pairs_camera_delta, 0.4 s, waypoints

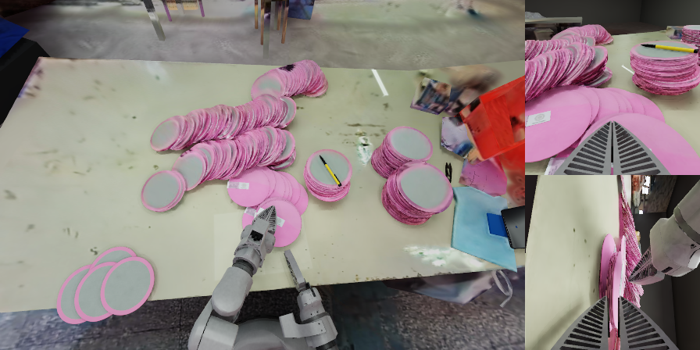R 86 266 688, -32 -74 59, -4 -61 -79, 13. L 34 122 733, 34 -48 81, 91 37 -16, 0. Base. Camera 777, 2 -45 -89

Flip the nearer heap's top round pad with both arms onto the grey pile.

R: position x=+0 y=-1 z=+1 rotation rx=-0.1 ry=+0.0 rz=+0.1 grip=-1 | L: position x=+0 y=+0 z=+0 rotation rx=+0.0 ry=-0.1 rz=-0.1 | base forward=+0 left=+0 turn_left=+0.0
